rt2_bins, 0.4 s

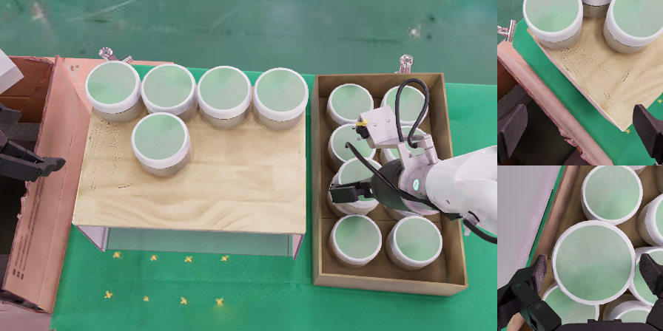R 572 -151 120, 38 15 -91, 35 -94 -1, 96. L 546 327 295, 33 -33 -88, -69 -72 0, 96. Camera 235 28 969, 39 1 -92, 4 -100 0

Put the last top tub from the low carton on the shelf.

0 129 128 124 128 128 128 0 128 128 128 128 128 128 0
